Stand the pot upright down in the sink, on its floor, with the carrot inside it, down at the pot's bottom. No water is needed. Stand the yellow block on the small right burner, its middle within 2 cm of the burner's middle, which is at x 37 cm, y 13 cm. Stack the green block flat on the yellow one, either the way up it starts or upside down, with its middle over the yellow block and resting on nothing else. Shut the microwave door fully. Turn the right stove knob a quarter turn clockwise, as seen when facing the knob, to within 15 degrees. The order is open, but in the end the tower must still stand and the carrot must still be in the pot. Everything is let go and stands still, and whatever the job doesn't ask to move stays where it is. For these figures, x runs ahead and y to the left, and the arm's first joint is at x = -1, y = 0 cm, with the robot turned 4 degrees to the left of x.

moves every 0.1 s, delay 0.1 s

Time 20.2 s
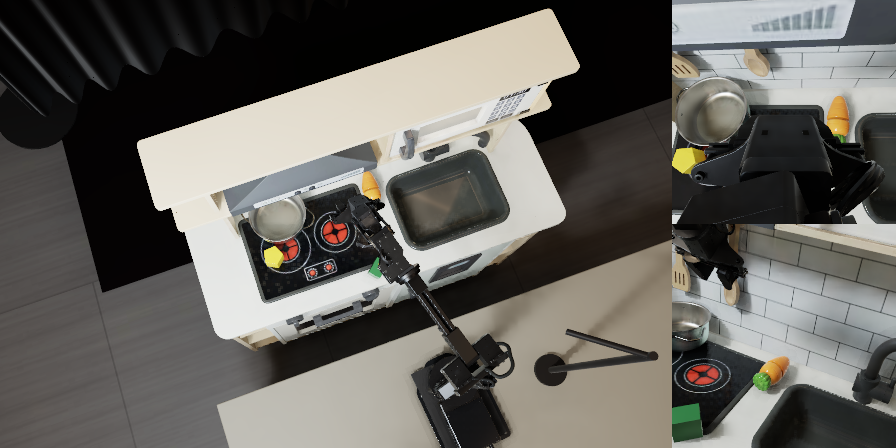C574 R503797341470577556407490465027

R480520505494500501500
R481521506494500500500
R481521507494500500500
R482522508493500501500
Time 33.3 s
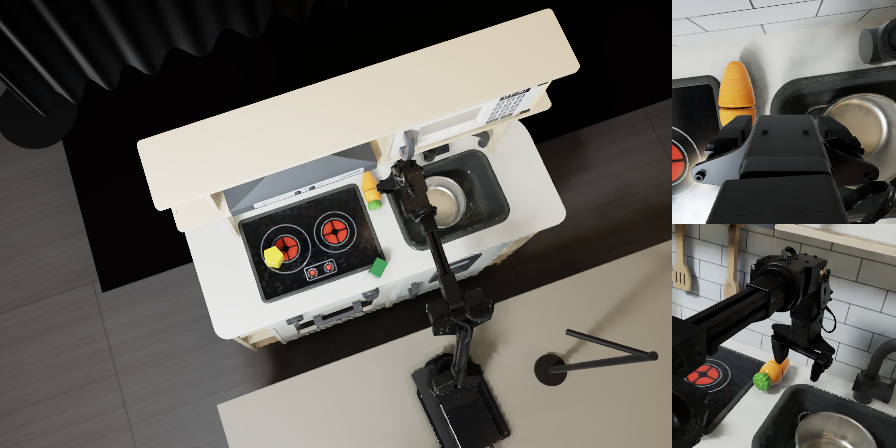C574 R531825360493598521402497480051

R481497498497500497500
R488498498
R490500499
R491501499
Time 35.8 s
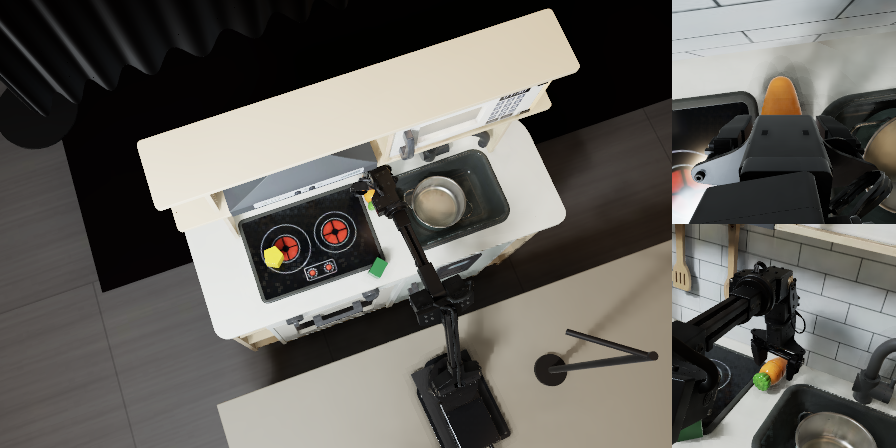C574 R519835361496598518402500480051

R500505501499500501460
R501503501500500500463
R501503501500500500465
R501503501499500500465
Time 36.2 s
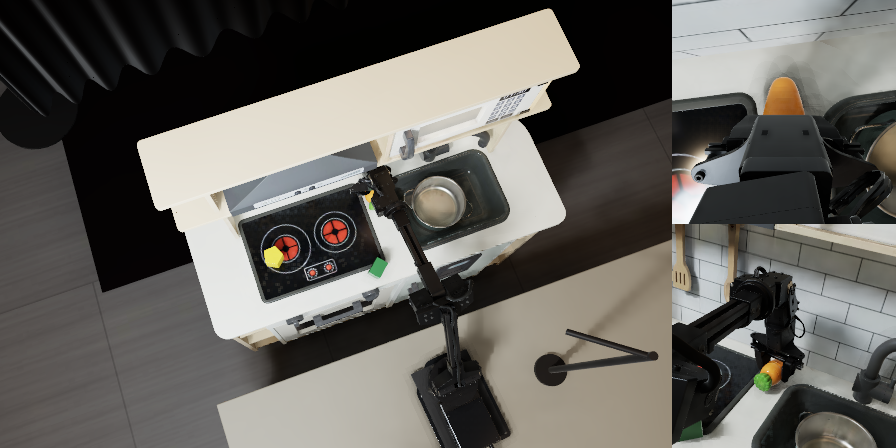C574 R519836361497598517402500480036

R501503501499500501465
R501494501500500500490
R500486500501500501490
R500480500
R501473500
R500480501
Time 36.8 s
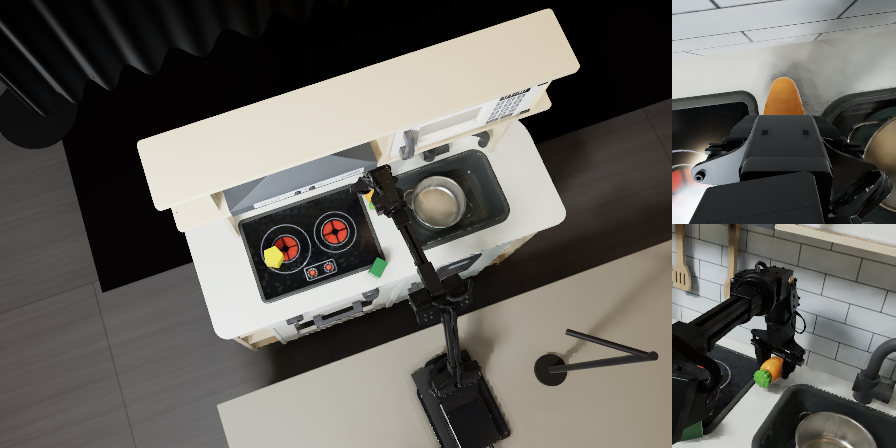C574 R519832361497599516402500481036

R500491500
R500496499
R500496499
R500495499
R500496500
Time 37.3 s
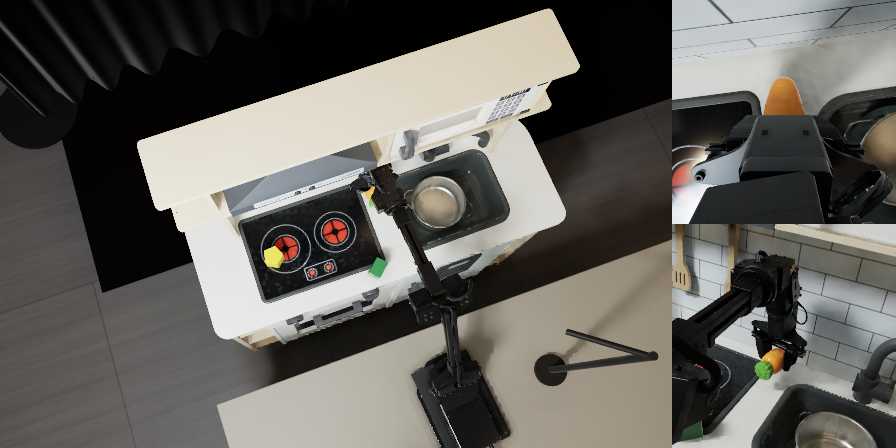C574 R519831361497599517402500481036

R501497500
hold
hold
hold
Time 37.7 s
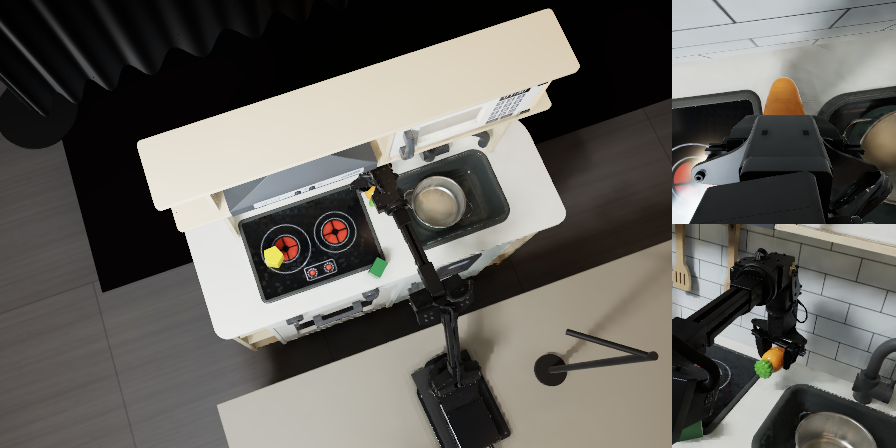C574 R519830361496598517402500480036

hold
R510501500
R520502499501501500490
R530500498
R536500497
R538500497
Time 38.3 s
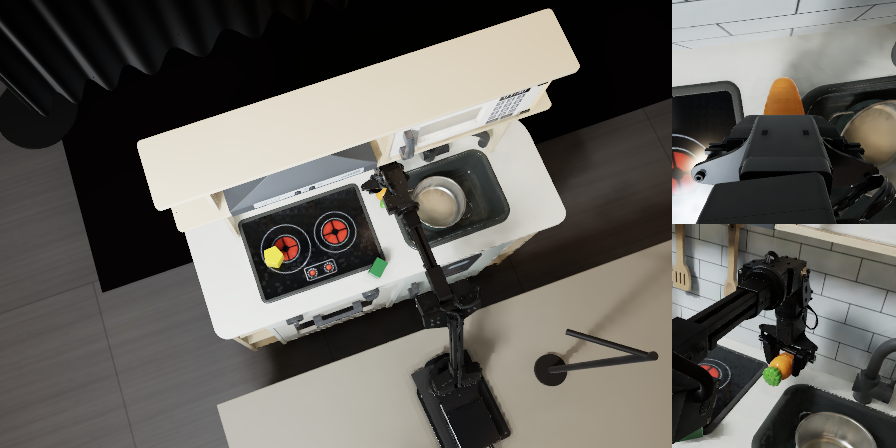C574 R526829360496598517402500479036

R539500498
R538502497
R538505497
R537510497
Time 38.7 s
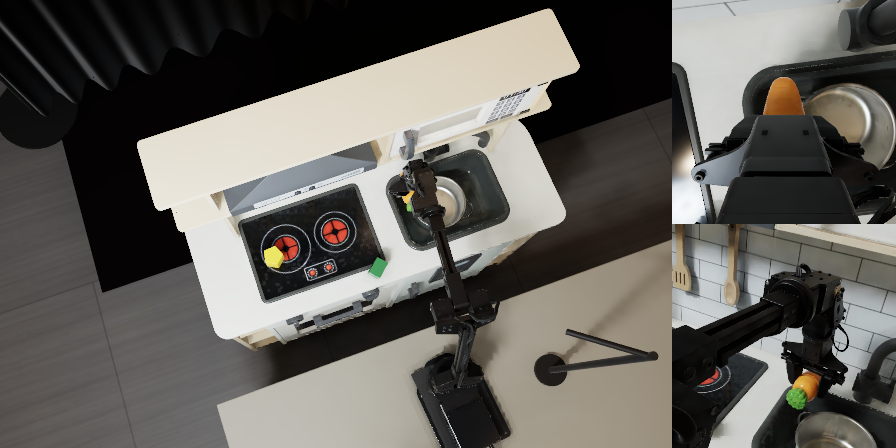C574 R540830358496598517402500479036

R536514497
R530522497499502499490
R524527498
R514521499
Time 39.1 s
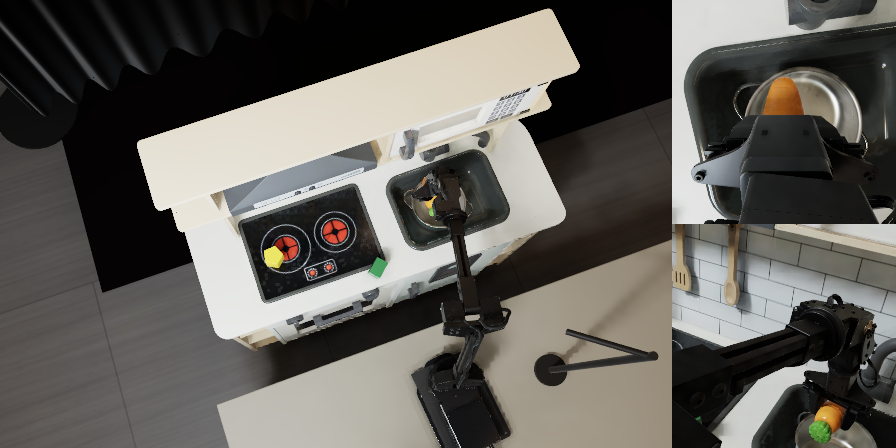C574 R552836357496598517402500480036

R509520499
R507522499
R507523498
R507519499
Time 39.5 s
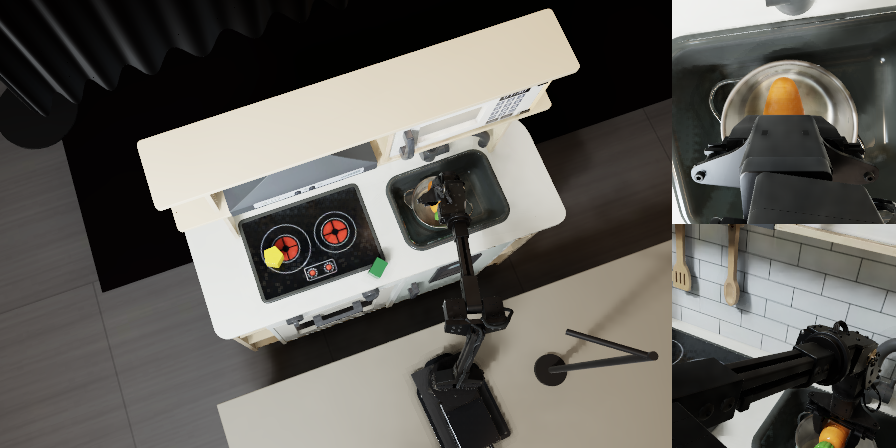C574 R556843357497598518402500480036

R505514499
R503512499
R502512499
R501512500
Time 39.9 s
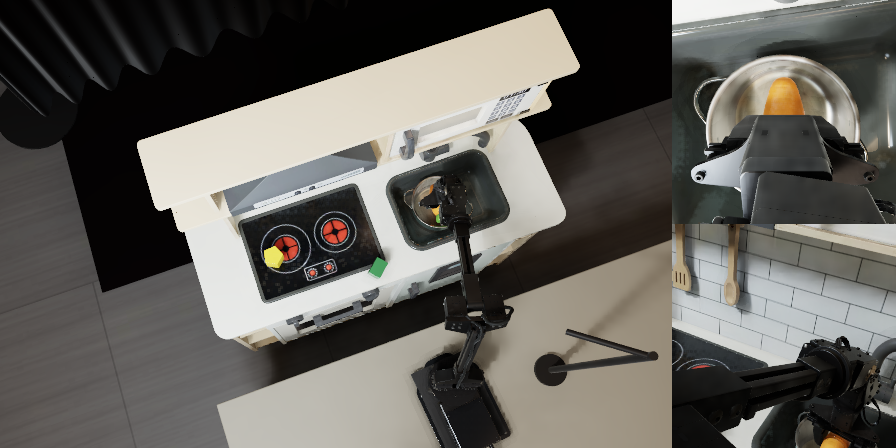C574 R556846357497598518402500480036

R502513500
R502512499
R502512499
R501508500499501500514
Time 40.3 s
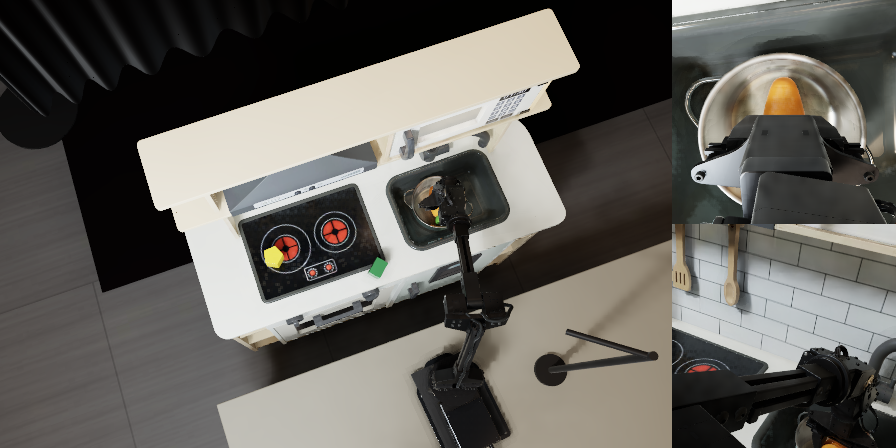C574 R557849357497598518402500480036

R501506499499501500514
R501505499499501500512
R501504500
R501504500
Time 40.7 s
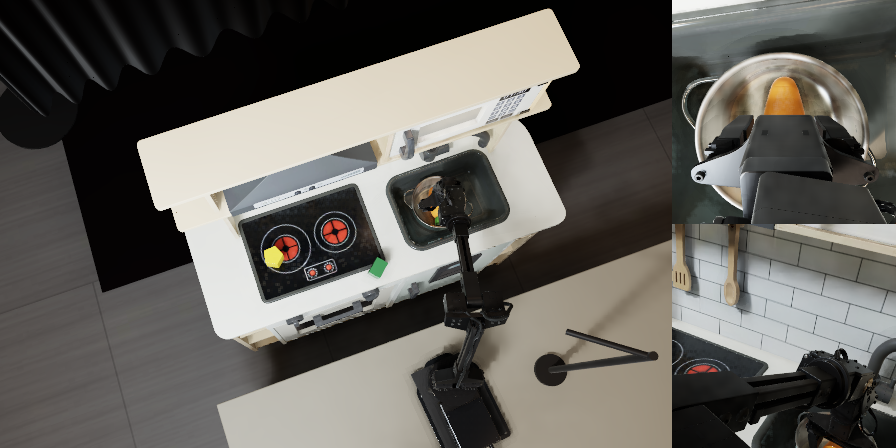C574 R557850357497598517402500480048

R501505499
R501503500
hold
hold
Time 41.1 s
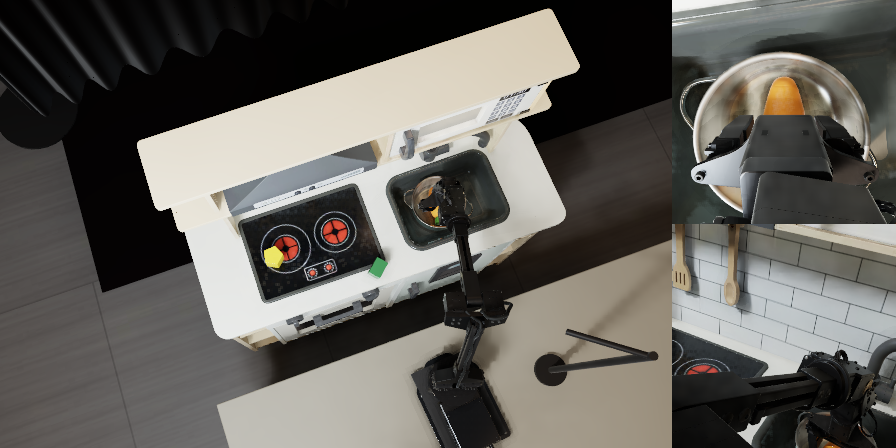C574 R557851357497598517402500480048

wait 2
R501483499
R501466498501499500500
R494456494
R487448493503499500500
R478459488503499500500
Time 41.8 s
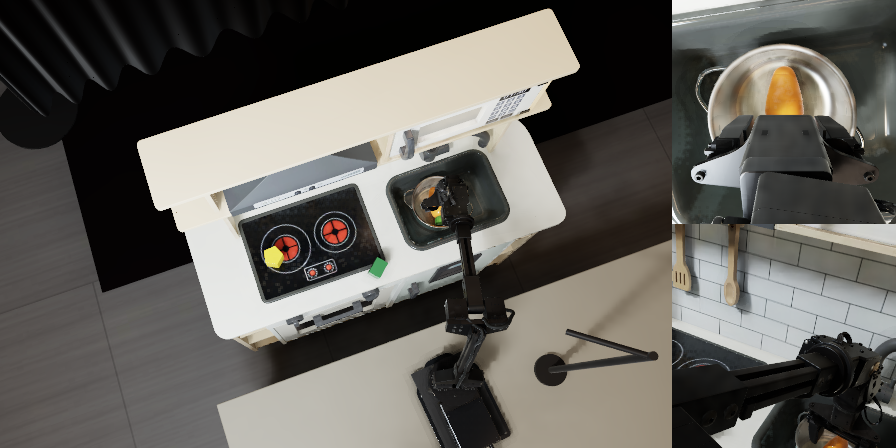C574 R557842354496599515402499481048

R471469486504499500500
R465478484504498500500
R464481485505498501500
R464487484505498501500
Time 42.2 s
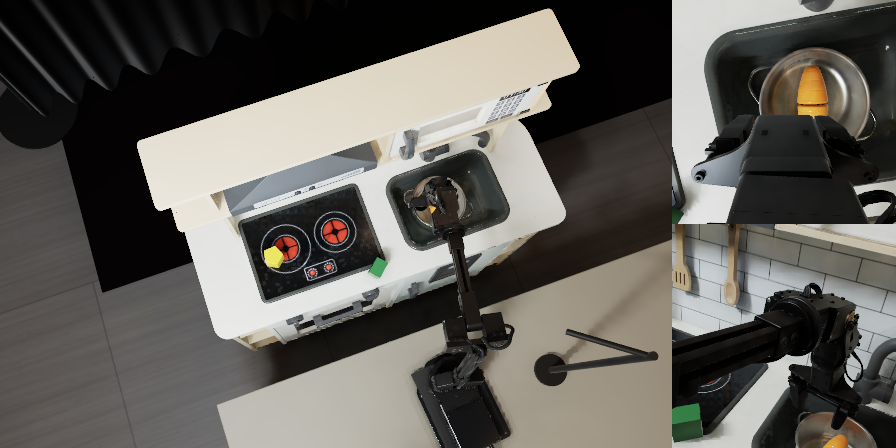C574 R547830351495598521401499484048

R463489483505498500500
R462491483505498500500
R462492483505497501500
R462493483504497501500
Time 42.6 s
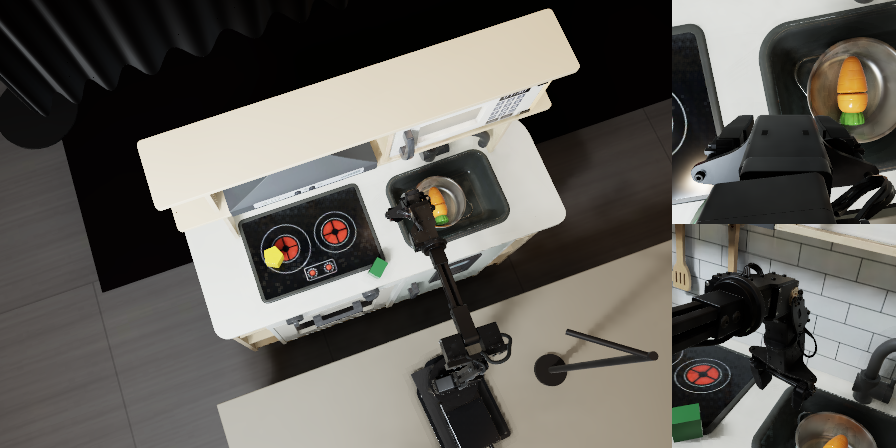C574 R533827344495596527401499485048

R463493483504498501500
R462493483505497501500
R462492482505497501500
R461493482504498501500
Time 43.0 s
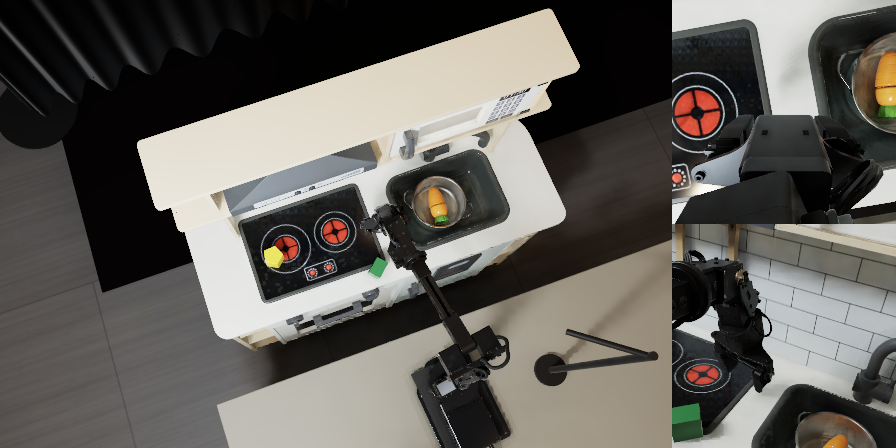C574 R522825339494595531401499485048

R461494483505498500500
R462494482504497500500
R463495481504497500500
R463494481504498500500
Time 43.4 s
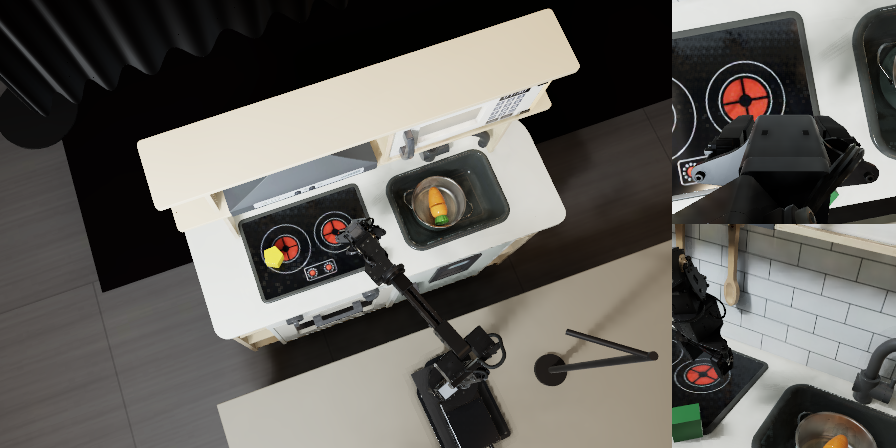C574 R509824333494593536401499486048

R463494481504498500500
R462495481504498500500
R463496481503498500500
R463495480503498500500
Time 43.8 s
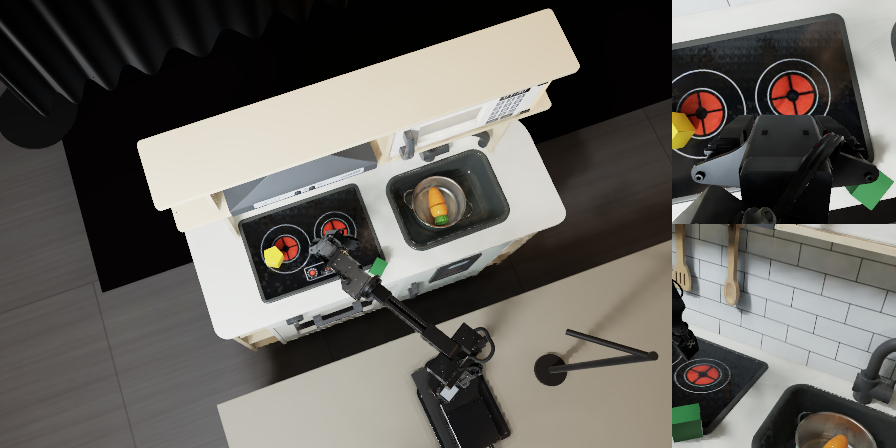C574 R496822328493590543401499487048

R464496481504498500500
R463497481504498500500
R465498481503498500500
R477500486
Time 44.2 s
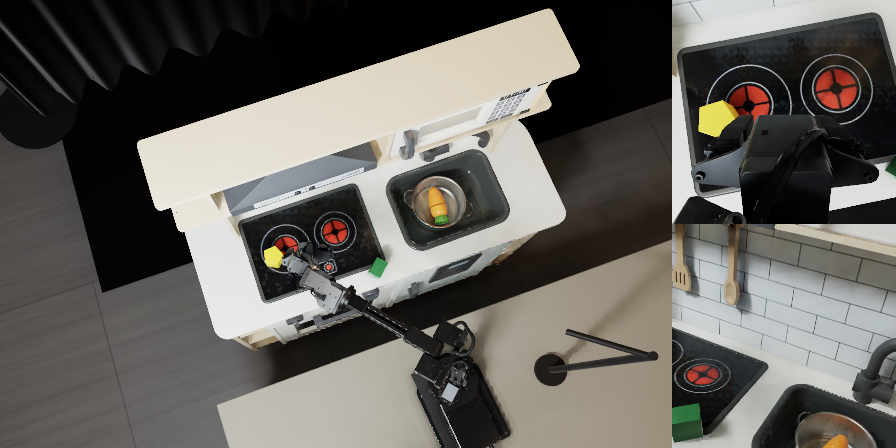C574 R483820323492588547401498487048

R480501489
R480501491501500499500
R479501491
R484502491
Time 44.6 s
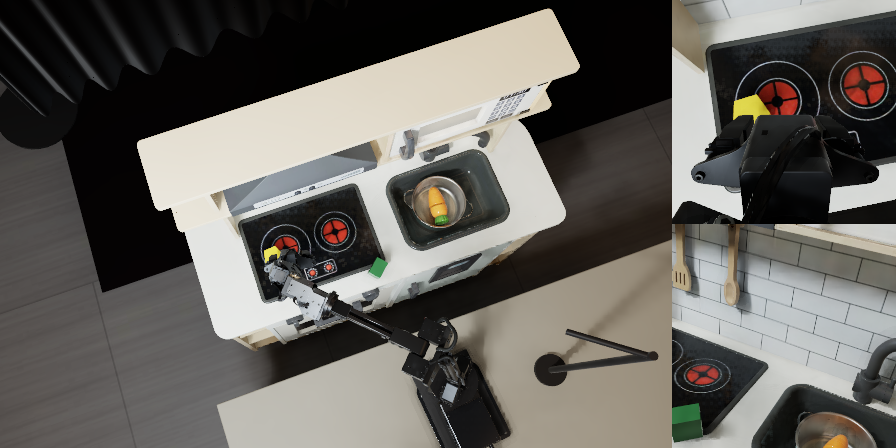C574 R475820320492587549401498486048

R488504495
R491505497501500500500
R492505498
R492504498
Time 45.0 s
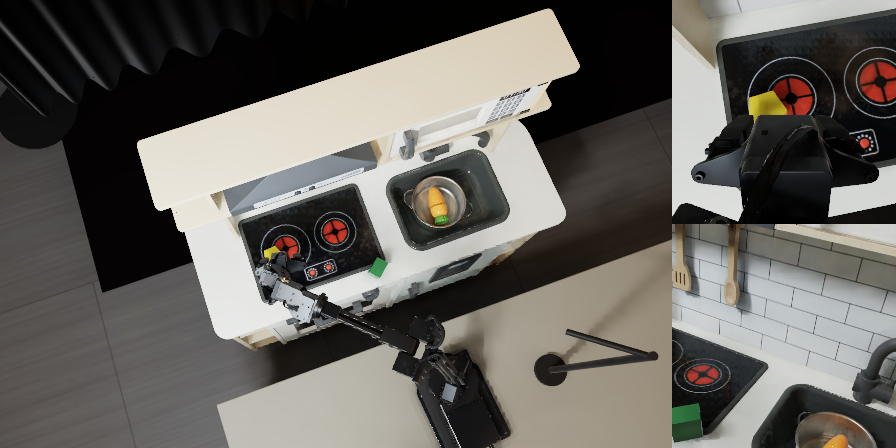C574 R472822319493587549401499487048

R491503497
R491503498
R492503498
R495501497
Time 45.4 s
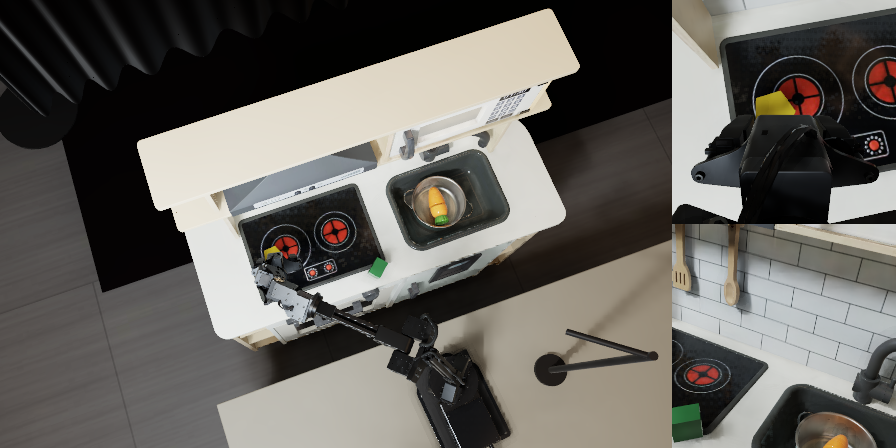C574 R470824320493587549401500487048

R496500496
R497498496
R497498497
R497497497
R497498497
R497498497
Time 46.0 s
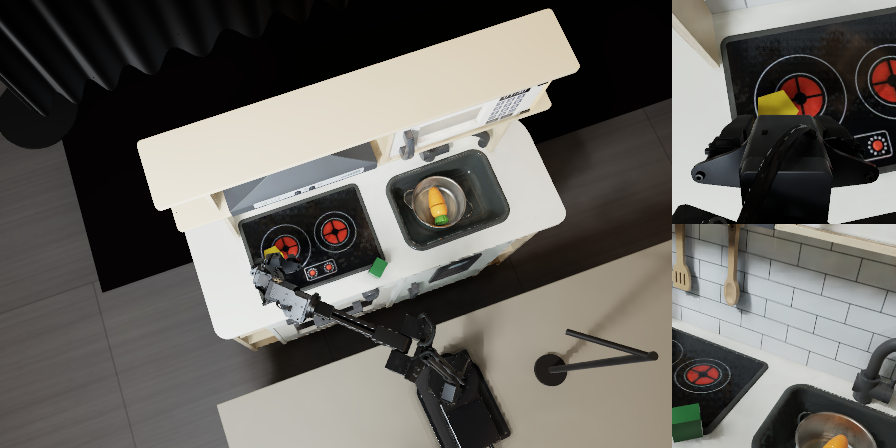C574 R469825319493587549401500487048

R499499499
hold
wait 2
R501510505
R502520511
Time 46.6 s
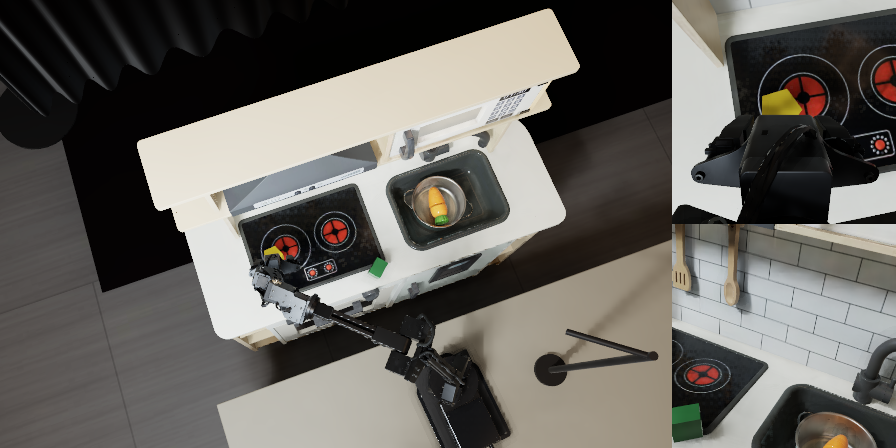C574 R468825319492587549401499486048

R501523514
R503525515
R503519513
R503515511
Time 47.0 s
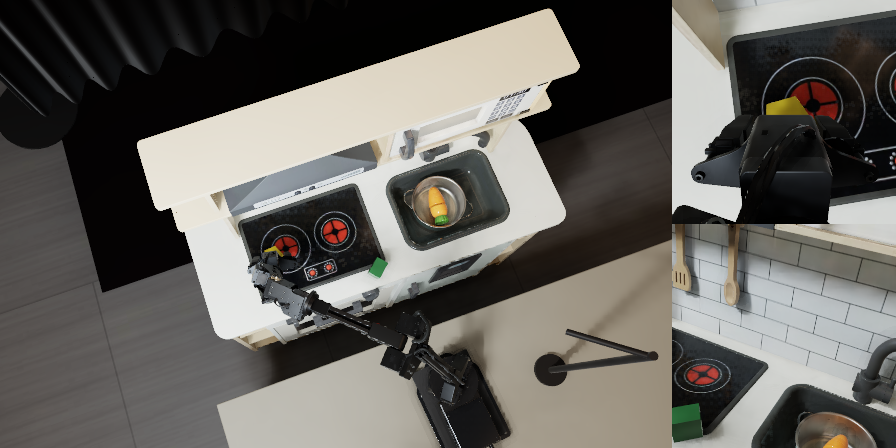C574 R467832323490586550401498485048

R502508507499501499460
R503504504499501499460
R503502503500501499463
R503502503500501499463
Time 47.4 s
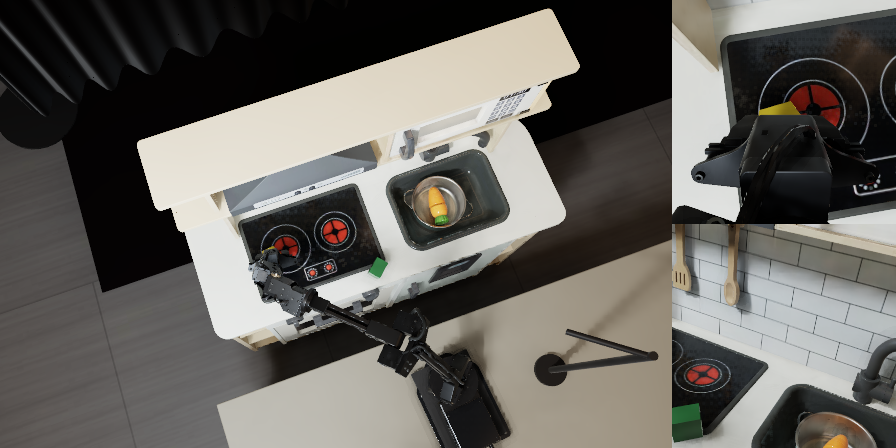C574 R466834324491586550401498485038

R503502503500501499463
R502494502500501500490
R501485501500501502490
R501479501
R501473501
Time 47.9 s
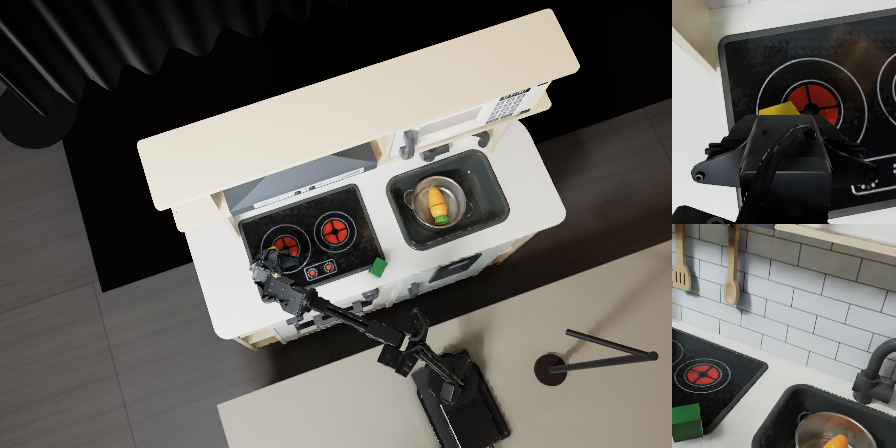C574 R467833324492586550401499485038

R501481501
R501490500
R501495500
R501496500
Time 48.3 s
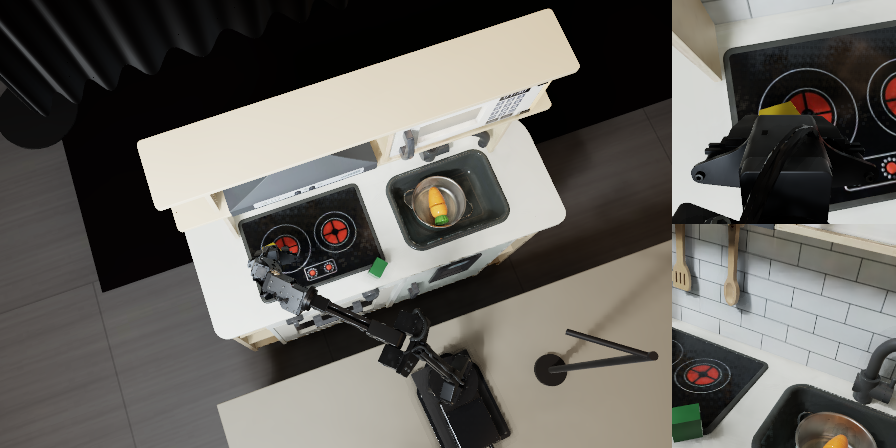C574 R467828324492586550401499486038

R501496500
R501496500
R501496500
R501497500
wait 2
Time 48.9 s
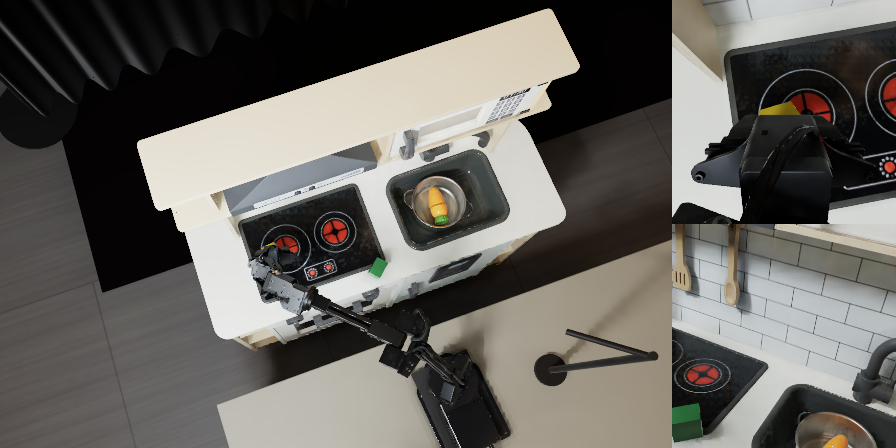C574 R467827324491586550401498486038

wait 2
R507501504
R514501507
R523498512500504500490
R529498515500506500490
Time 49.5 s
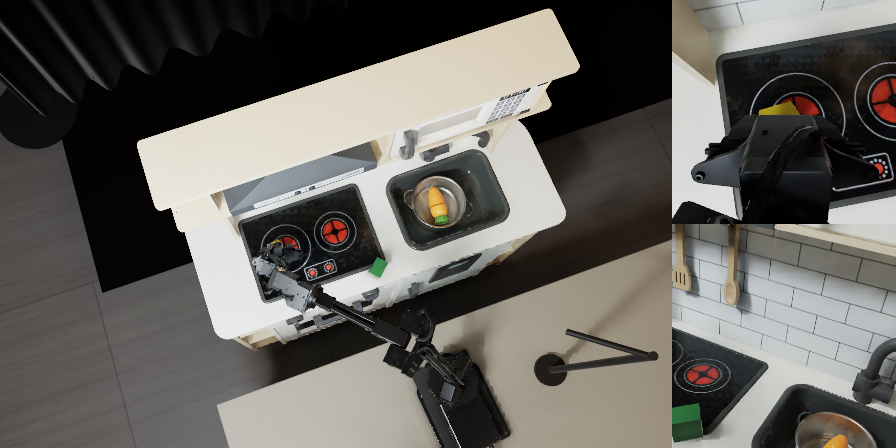C574 R472826326493586550401499488038

R531497516501506501490
R531497516501506501490
R531498515501507501490
R530500516501507501490
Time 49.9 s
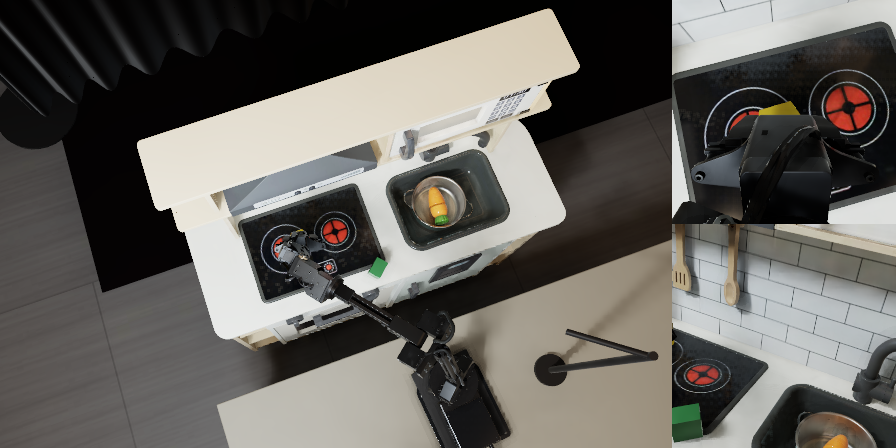C574 R483826331497586550400499495038

R530501515500506500490
R529503515500506500490
R519502510501504501490
R514506507501503501490
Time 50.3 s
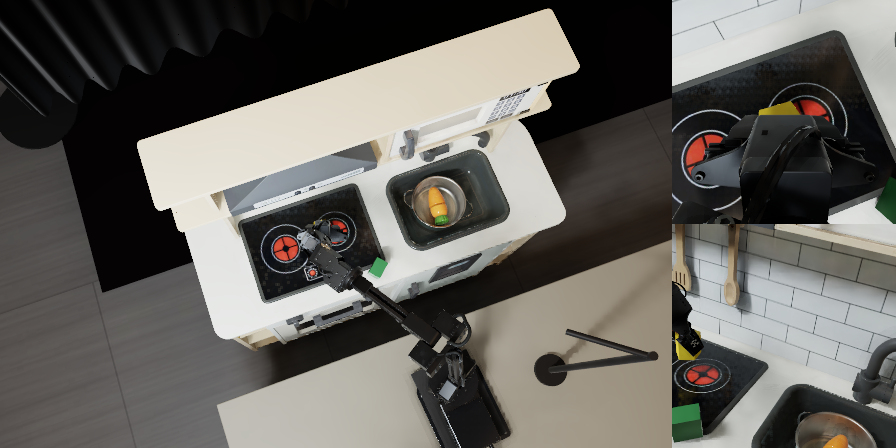C574 R494826337501587550400499504038

R513510506
R513511507500501500490
R511507506
R505507503
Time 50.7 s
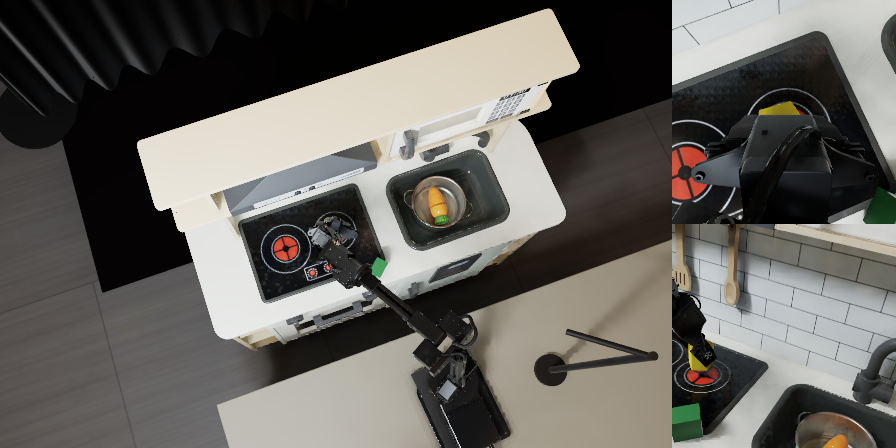C574 R499830339502587550400499507038

R501509501
R500510500
R500510501500500499490
R500510501
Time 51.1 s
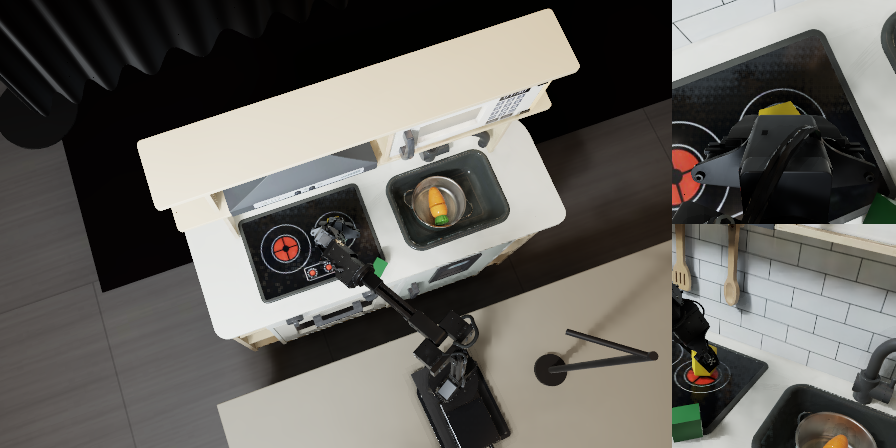C574 R500832339502587550400498506038

R500510501
R500511501
R500508501500500499514
R500504501500500499514
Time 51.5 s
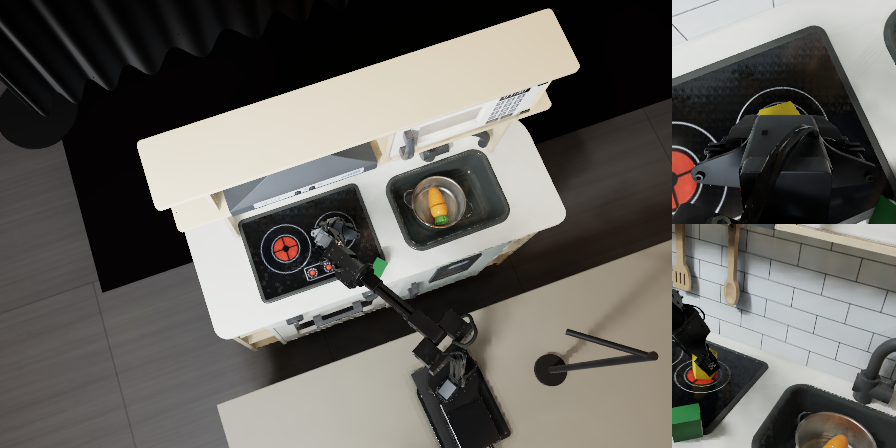C574 R500834340502586550400499506038

R500503500500500500512
R500504500
R500504500
R500503500
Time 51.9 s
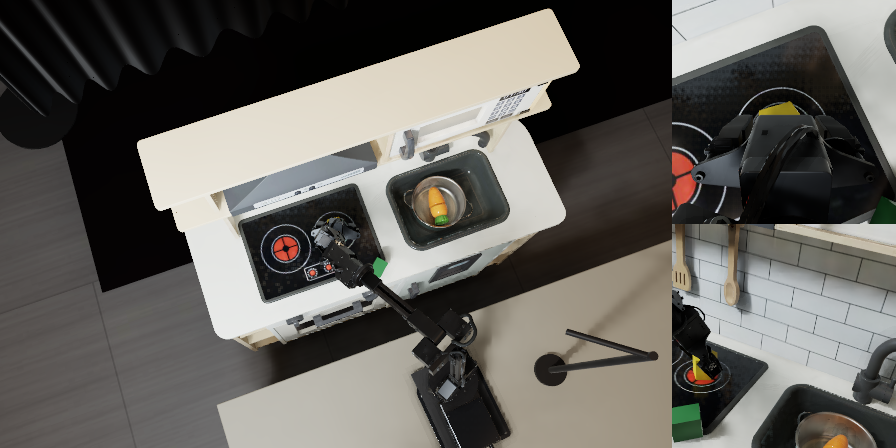C574 R500834340502586550400499506050

hold
hold
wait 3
R499485495
R497470491
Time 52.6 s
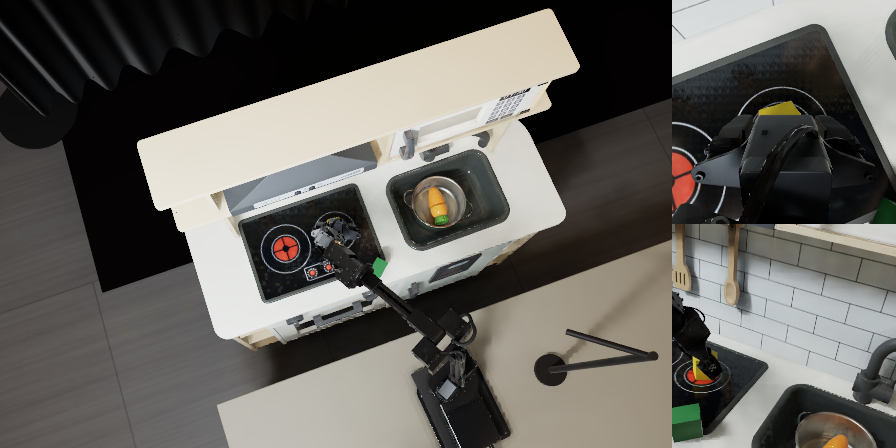C574 R500834340502587550400499507050

R500464485502502500500
R502460481505503501500
R505469474507506499500
R509479471509510498500
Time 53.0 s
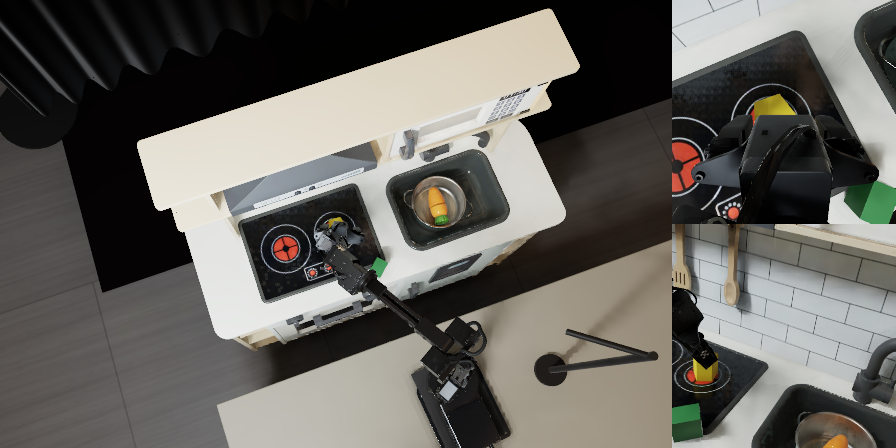C574 R503824335507585552401500513050

R511490468510511498500
R513497467510510497500
R515502467510510496500
R514503469509510497500
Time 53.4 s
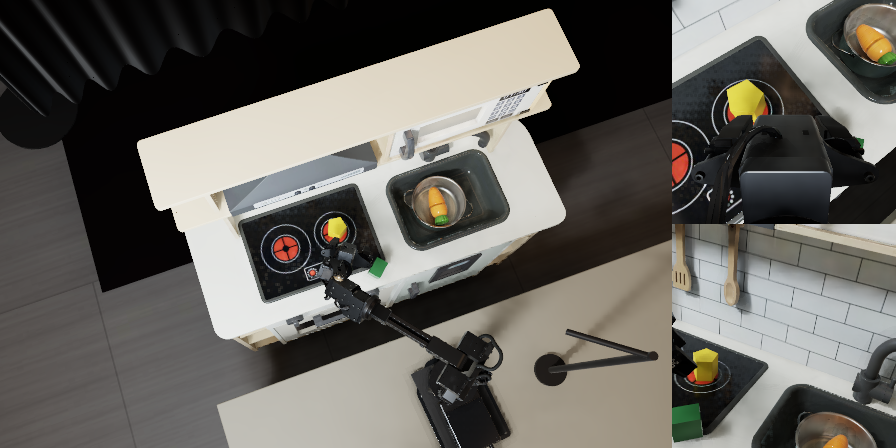C574 R509821323522574563406499534050

R508502479505505498500
R506502484505504499500
R509503485506506499500
R508504484505505498500
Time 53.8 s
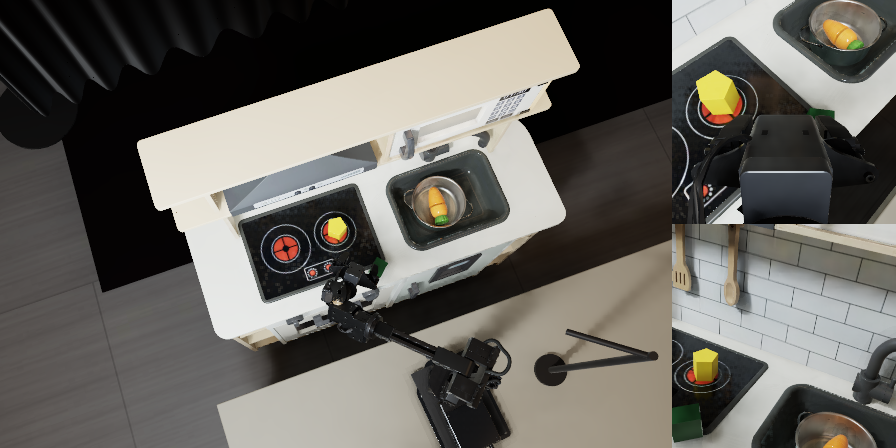C574 R513823317530568566410498544050

R506502486504504498500
R503501490
R503502494
R504502495
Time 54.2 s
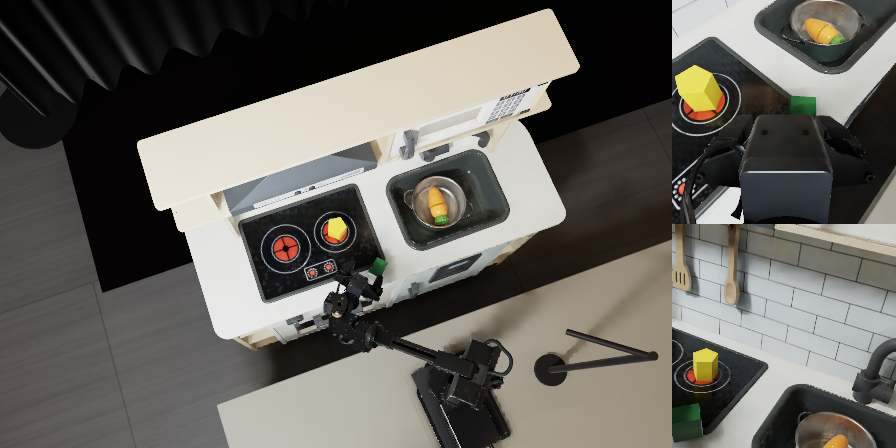C574 R515825314534566567412498547050

R505503495501500500500
R504503496
R504503496501500501500
R503502496
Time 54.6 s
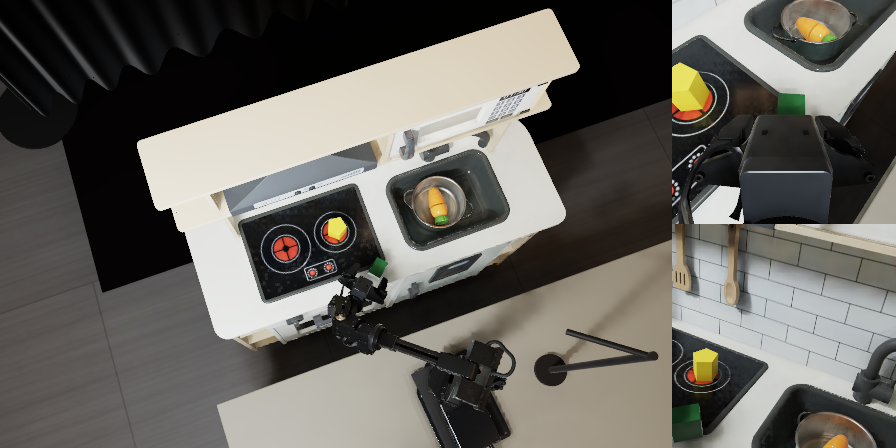C574 R518826313536565567413499549050

R500500497
R498499498
R498498498
R498498498
R498499498
